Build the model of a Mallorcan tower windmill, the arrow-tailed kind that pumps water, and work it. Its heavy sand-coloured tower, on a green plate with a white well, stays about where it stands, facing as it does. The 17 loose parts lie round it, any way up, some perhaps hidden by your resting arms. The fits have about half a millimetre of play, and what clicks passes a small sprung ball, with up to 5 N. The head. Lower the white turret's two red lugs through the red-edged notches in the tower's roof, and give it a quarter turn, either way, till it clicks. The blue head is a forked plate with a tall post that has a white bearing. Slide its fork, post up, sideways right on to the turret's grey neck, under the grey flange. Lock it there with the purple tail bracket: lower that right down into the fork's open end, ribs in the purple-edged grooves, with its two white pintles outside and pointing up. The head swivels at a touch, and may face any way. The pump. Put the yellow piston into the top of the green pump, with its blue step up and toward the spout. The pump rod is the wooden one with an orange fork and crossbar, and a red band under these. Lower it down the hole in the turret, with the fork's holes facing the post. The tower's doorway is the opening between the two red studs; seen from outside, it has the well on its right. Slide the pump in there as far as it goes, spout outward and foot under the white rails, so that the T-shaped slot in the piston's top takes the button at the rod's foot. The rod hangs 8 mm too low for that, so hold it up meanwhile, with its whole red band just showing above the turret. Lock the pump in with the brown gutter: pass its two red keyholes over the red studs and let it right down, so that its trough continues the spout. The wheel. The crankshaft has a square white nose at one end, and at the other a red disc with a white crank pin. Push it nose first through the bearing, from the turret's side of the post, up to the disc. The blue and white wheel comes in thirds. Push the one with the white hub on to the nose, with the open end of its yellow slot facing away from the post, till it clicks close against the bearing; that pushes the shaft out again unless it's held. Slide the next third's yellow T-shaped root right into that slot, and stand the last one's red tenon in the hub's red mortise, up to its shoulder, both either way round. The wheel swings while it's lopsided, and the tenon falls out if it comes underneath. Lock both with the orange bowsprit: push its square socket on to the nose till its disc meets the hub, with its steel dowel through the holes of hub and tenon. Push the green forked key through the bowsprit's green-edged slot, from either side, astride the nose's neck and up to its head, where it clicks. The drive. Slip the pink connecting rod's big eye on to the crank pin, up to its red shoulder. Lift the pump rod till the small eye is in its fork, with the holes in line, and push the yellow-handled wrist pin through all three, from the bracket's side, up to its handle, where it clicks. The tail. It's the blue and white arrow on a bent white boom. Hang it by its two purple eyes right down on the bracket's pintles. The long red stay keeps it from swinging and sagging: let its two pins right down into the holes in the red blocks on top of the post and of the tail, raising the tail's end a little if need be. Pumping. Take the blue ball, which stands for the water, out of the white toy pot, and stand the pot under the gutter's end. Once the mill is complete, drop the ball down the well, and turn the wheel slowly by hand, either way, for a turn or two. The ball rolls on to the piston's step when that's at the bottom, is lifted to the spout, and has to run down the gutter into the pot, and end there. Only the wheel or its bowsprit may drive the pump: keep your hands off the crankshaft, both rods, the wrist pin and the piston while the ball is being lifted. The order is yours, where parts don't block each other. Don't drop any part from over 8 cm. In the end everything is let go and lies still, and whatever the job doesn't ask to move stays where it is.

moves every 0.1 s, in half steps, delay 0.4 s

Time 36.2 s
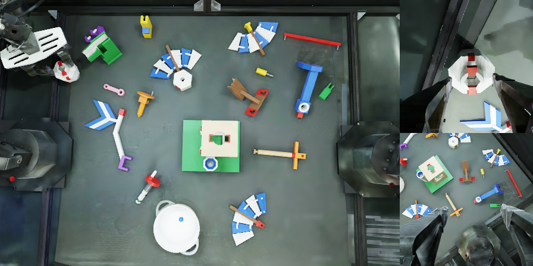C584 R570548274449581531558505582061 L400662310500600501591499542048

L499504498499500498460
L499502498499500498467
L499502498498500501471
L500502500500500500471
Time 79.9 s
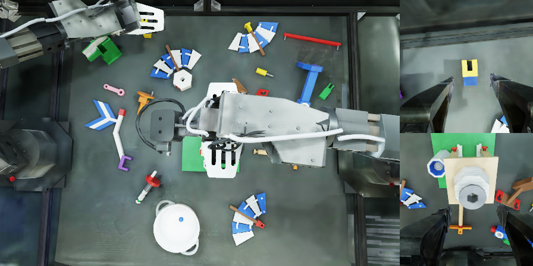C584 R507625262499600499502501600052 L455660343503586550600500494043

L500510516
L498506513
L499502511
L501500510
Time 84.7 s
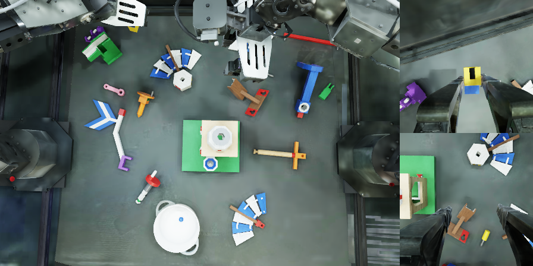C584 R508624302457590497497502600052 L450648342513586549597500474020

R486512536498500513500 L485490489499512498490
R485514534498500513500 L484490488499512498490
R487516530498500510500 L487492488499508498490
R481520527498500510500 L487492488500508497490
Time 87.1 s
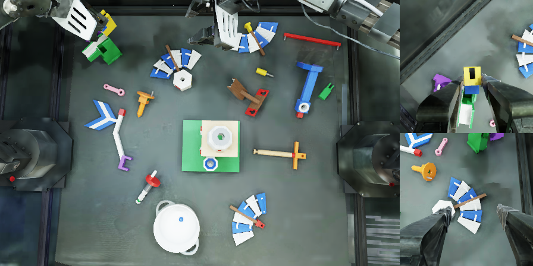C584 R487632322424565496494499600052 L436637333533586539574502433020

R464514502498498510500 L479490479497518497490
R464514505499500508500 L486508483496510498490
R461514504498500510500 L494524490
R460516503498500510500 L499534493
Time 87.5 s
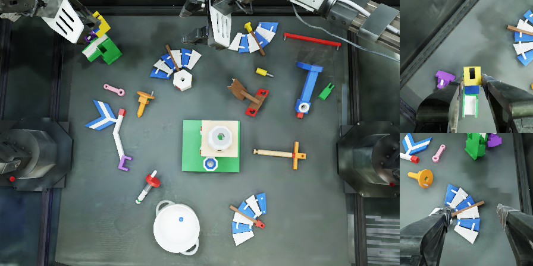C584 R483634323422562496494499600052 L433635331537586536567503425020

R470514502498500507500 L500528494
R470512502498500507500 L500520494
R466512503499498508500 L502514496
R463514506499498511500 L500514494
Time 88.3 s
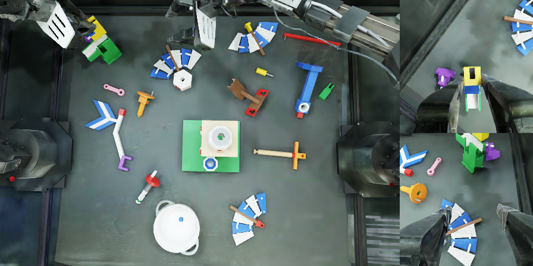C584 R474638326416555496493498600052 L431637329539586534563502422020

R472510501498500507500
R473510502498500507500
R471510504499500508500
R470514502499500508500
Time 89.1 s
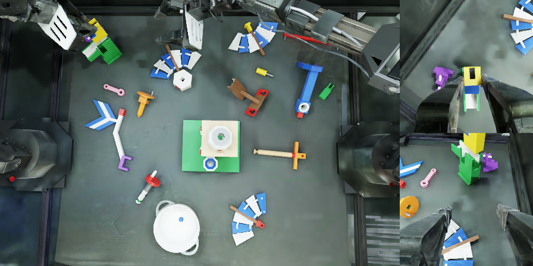C584 R467642328413548496494498600052 L431638329539586532563501423020

R476508500498498507500
R479506500500498506500
R480506499500500506500
R482506497
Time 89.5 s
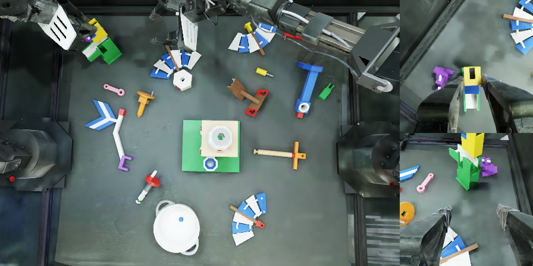C584 R464644328411545496495498600052 L431638329539586532563501423020

R482504497
R483504496498498504500
R485504498
R486504499500500506500
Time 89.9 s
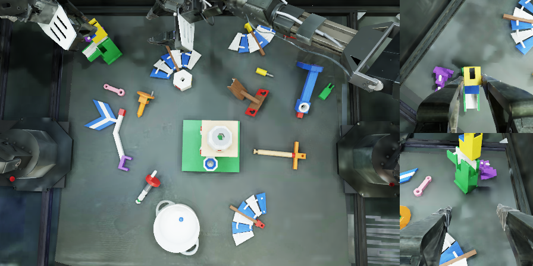C584 R462645329410543497495497600052 L431638329539586532563501423020

R486502499
R485504498
R485504498498500504500
R485502498
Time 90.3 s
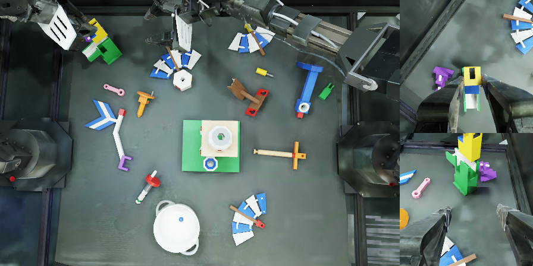C584 R460646329409542496495497600052 L431638329539586532563501423020

R483502496500498506500
R485504498
R483504496
R485502498498500504500
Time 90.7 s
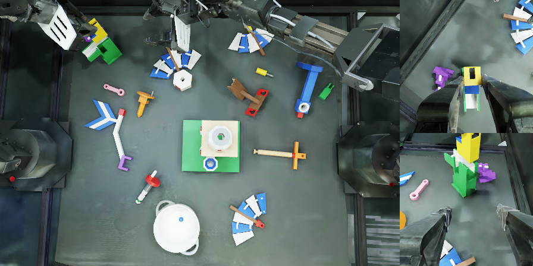C584 R459647330408540497495497600052 L431638329539586532563501423020

R488500495
R489498494
R492500494
R492502497
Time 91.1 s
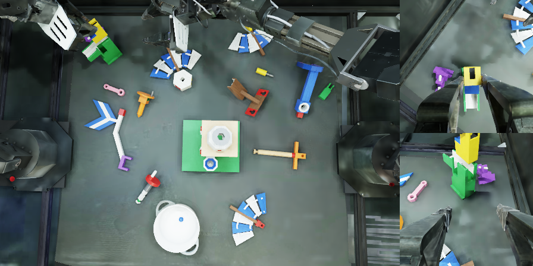C584 R458648330408539497495497600052 L431638329539586532563501423020

R492502497
R493500495
R496498495
R497498497
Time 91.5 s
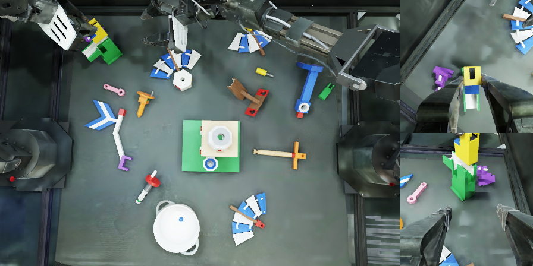C584 R457648330408538497496497600052 L431638329539586532563501423020

hold
hold
hold
hold
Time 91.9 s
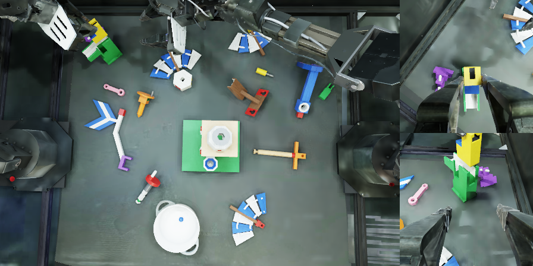C584 R457648330407538497495497600052 L431638329539586532563501423020

L496506498497500500490
L495510494494500500490
L493510495494500500490
L495506497
L497504500
hold
L496502498
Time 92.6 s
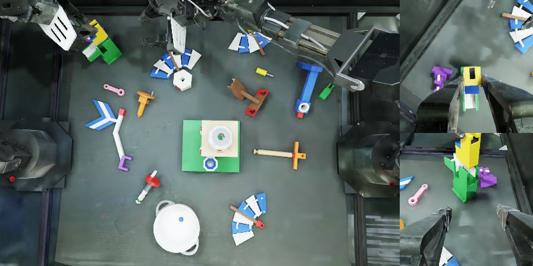C584 R457648330407537497495497600052 L431639328539587531563499422020

L497502500
L496500501
hold
hold
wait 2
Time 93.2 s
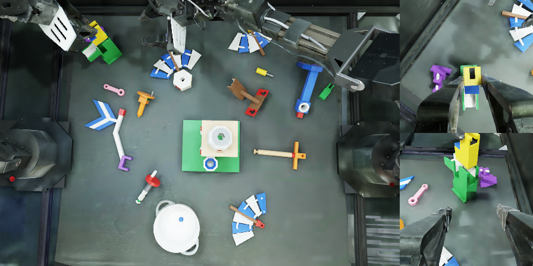C584 R457648330407537497495497600052 L431640328539587530563499422020

L500502500500498497490
L502506499
hold
hold
hold
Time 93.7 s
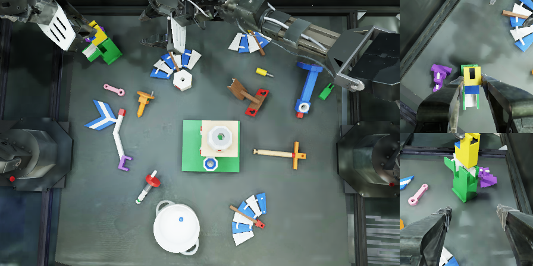C584 R457648330407537497495497600052 L431640328539587530563498422020

hold
hold
hold
L500502500
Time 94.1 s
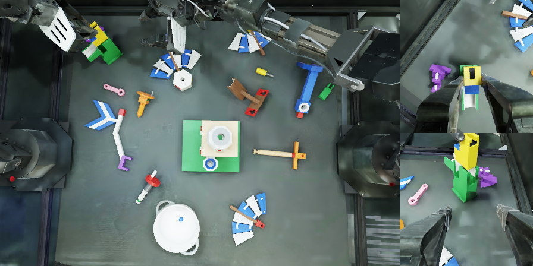C584 R457648330407537497495497600052 L431640328540587530564498423020

L500508500
L497508503
L498512501
L498508501
L499504498
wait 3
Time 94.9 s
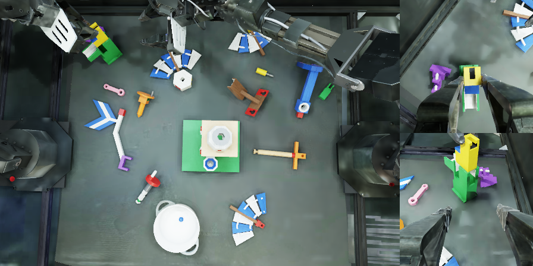C584 R457648329407537497495497600052 L430642328540586530564498423020

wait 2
L500510500
L500516500
L501516502
L501516502
L502518499
L501514502
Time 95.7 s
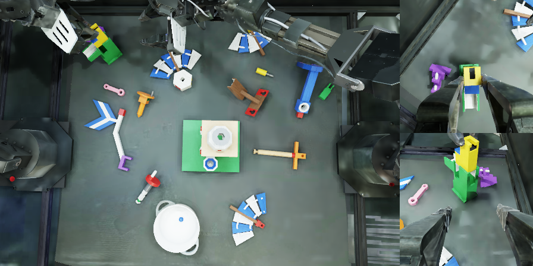C584 R457648329407537497495497600052 L430643328540587530564498423020

L502514499
L502514499
L502508499
L502504499
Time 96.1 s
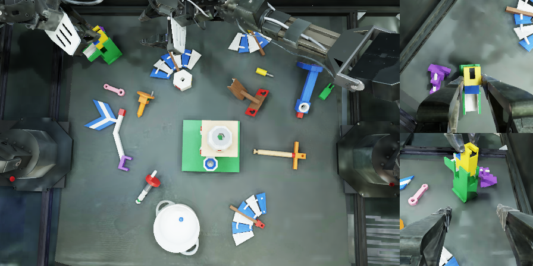C584 R457648329407537497495497600052 L430646328540587530564498423020

hold
hold
hold
hold
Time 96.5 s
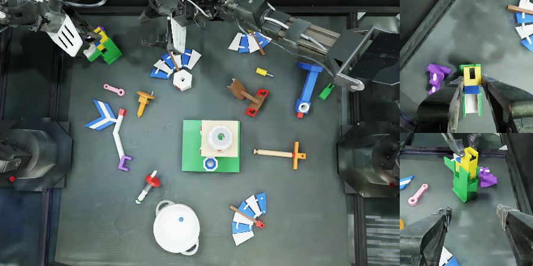C584 R457648329407537497495497600052 L430647328540586531564498423020

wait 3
L503506500
L501512502
L502516499
L502510499
L500512497
L500512500
L500510500
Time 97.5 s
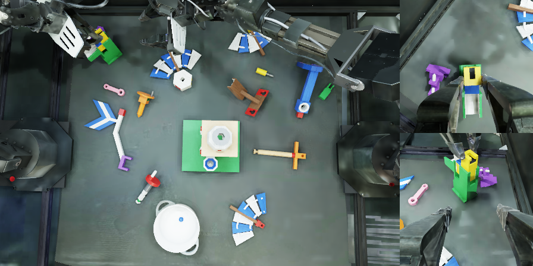C584 R457648329407537497495497600052 L430649328540587530564498423020

L502504499
hold
hold
hold
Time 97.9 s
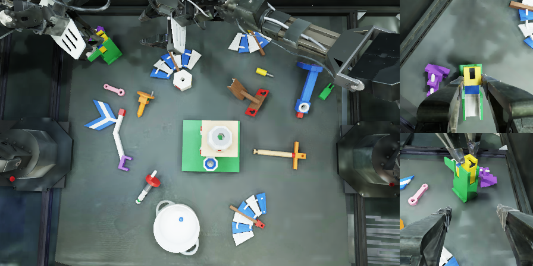C584 R457648329407537497495497600052 L430651328540587530564498423020

L500500500500500500515
L500500500500500500515
L500500500500500500513
hold
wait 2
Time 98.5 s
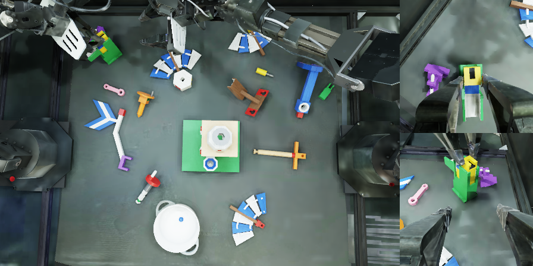C584 R457648329407537497495497600052 L430651328540587531564498423032

hold
L496486495
L489474491
L481454487
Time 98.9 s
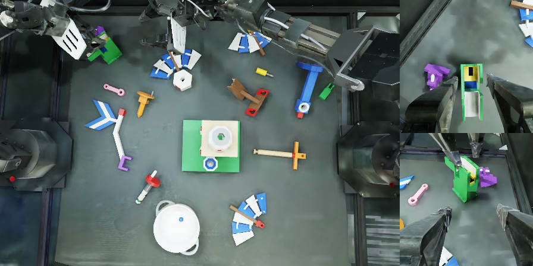C584 R457648329407537497495497600052 L430651328540587530564498423034

L473438487
L479454494
L491468505
L498482510
L499484508
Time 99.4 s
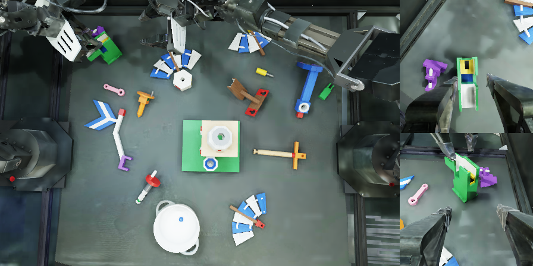C584 R457648329407537497495497600052 L428647324539587528563497422034

L498486510
L499486511
L499490508
L500494506
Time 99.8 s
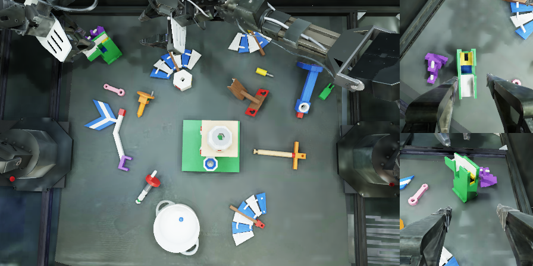C584 R457648329407537497495497600052 L427644324539587528563497422034

hold
hold
hold
hold
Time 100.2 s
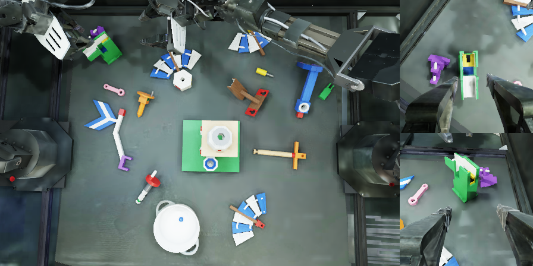C584 R457648329407537497495497600052 L426643325540587530563498423034

R498496501500500500482
R499498498500500500482
R498500501500500500489
R498500501
R498498501
hold
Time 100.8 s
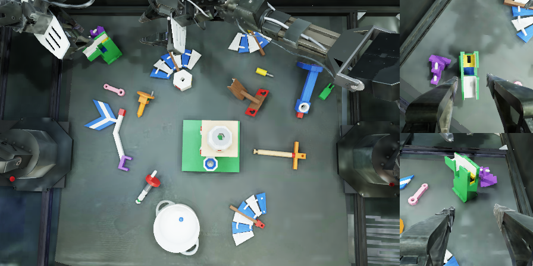C584 R457648329407538497495497600040 L426643325540587530563498423034

hold
hold
hold
hold
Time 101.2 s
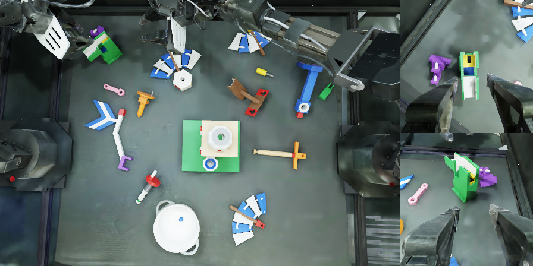C584 R457648330407538497495497600034 L426643325540587530563498423034

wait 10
R503494495
R511478482499496498500
R522460462496492493500
R537428439496490490500
R552406420498488486500
R569402406499486480500
R587408395499488474500
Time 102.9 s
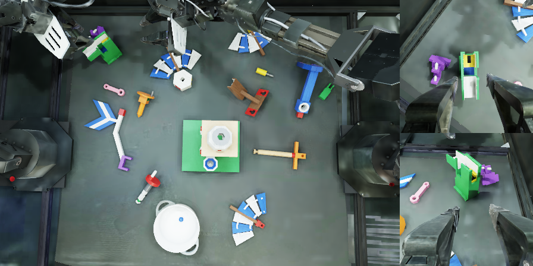C584 R458648327409540494493500600034 L426643325540587530563498423034

R605416395502490472500
R619430396504494468500
R630444408505500466500
R635458420506504468500
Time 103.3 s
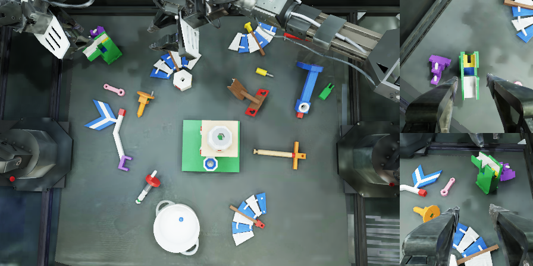C584 R469633314415551487488505599034 L426643325540587530563498423034

R634474434508508469500
R623484446508510472500
R605492459509510477500
R583502470507508481500
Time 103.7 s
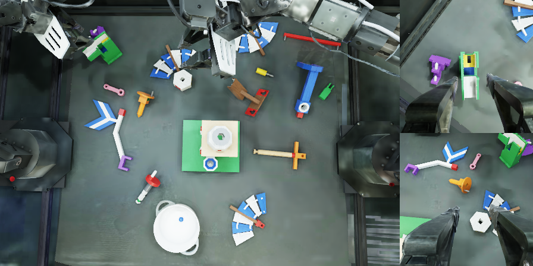C584 R491621299426566488490507599034 L426643325540587530563498423034

R554506480505504488500
R526510488502502493500
R509510492
R502514493
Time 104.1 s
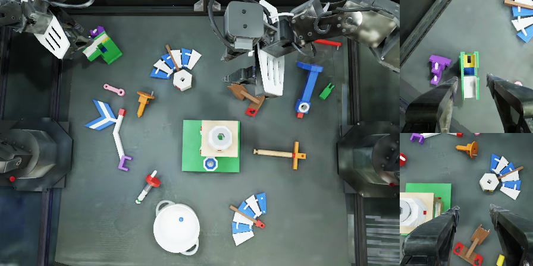C584 R508617293435576495498504600034 L426643325540587530563498423034

R501512492
R502512493
R499508496
R499504498
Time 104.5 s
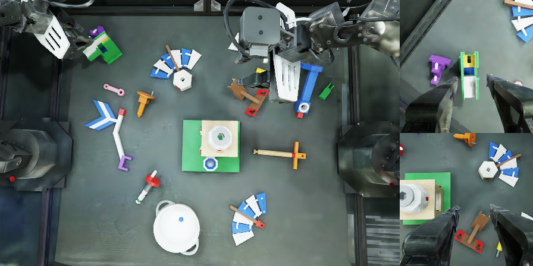C584 R513617292437578498500502600034 L426643325540587530563498423034

R499504498
hold
R505512490499500496500
R518534463494498487500
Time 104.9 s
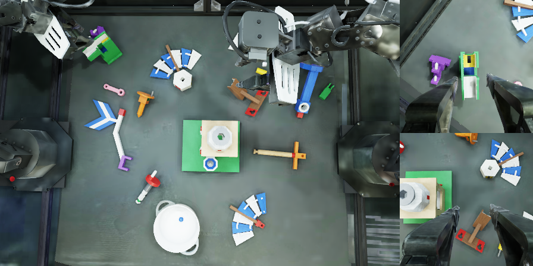C584 R513618291438578498500503600034 L426643325540587530563498423034

R539564426489500475500
R564590391484498463500
R592608375486500454500
R621620374490500445500
R644620385495500443500
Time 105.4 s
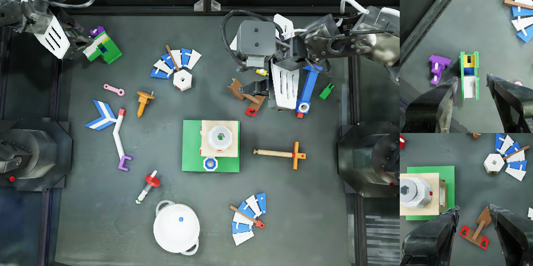C584 R516624285444583495501506600034 L426643325540587530563498423034

R654610406504502444500
R657598430511502448500
R642582456514500456500
R617560475515500466500
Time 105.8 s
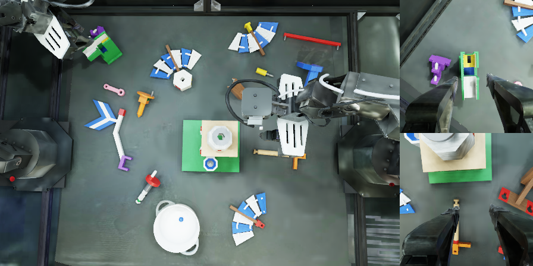C584 R532641265467594489505513599034 L426643325540587530563498423034

R577538491513498478500
R540520500508498488500
R517510504503500495500
R510506502
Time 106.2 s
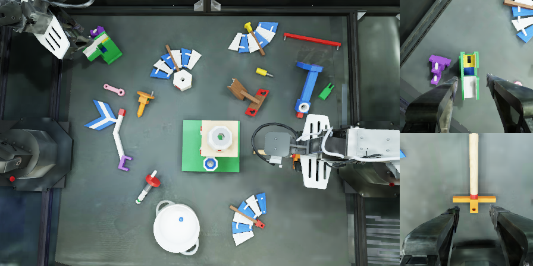C584 R560658252497600496511504599034 L426643325540587530563498423034

R505504503
R505504503
R505504503
R504504502
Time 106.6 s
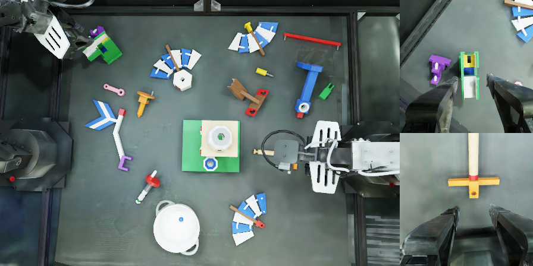C584 R564660252501600499511501599034 L426643325540587530563498423034

R504504502
R503504503
R501502502
hold
hold
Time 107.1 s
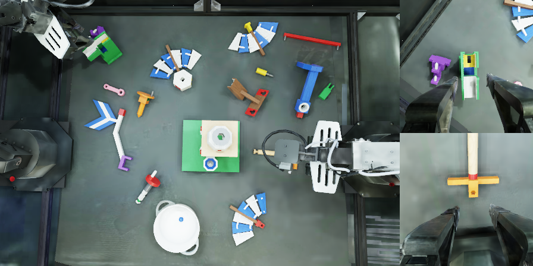C584 R564660252501600499511501599034 L426643325540587530563498423034

hold
R500510500
R500520500
R498524501
R498524501
R498522501
R500520500
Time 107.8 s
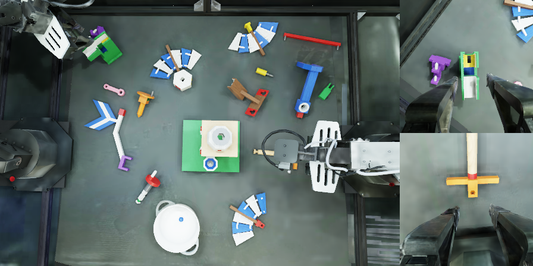C584 R565662252502600499511501599034 L426643325540587530563498423034

R501518502
R500516500
R500514500
R500514500
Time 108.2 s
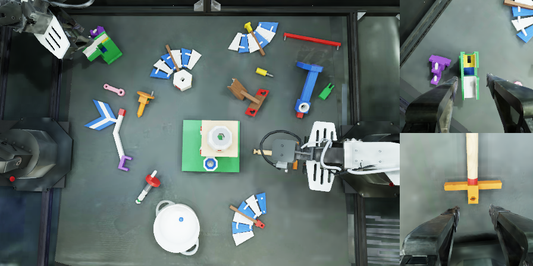C584 R565666252502600499511501599034 L426643325540587530563498423034

R500512500
R500512500
R500510500
R500510500
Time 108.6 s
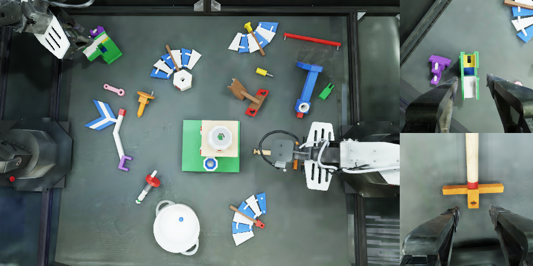C584 R565668252502600499511501599034 L426643325540587530563498423034

R500510500
R500510500
R500508500
R500508500
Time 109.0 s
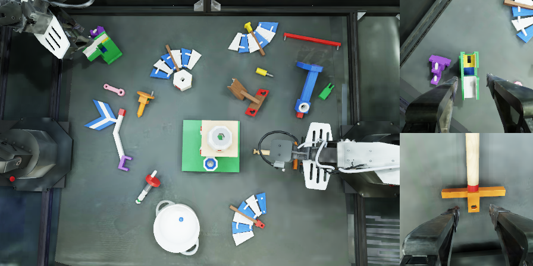C584 R565670252502600499511501599034 L426643325540587530563498423034

R501510502
R500506500
R500506500
R503508500
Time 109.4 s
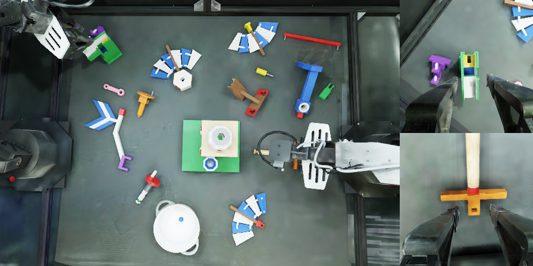C584 R565671252502600499511501599034 L426643325540587530563498423034

R500510500
R500506500
hold
hold
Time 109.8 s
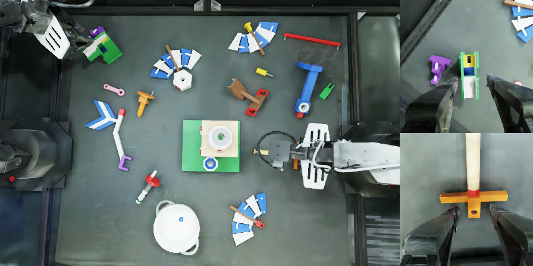C584 R565673252502600499511501599034 L426643325540587530563498423034

hold
hold
R502502499500500500476
R500502500500500500476
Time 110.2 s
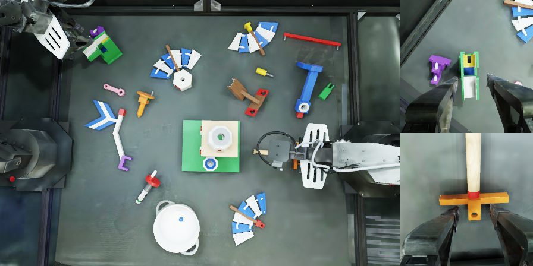C584 R565673252502600499511501599034 L426643325540587530563498423034

R500500500500500500487
hold
hold
hold
R500500500500500500487
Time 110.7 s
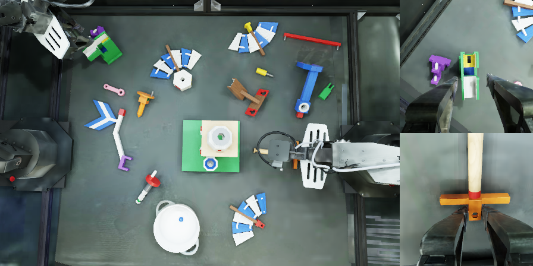C584 R565673252502600499511501599014 L426643325540587530563498423034

hold
hold
hold
hold
hold
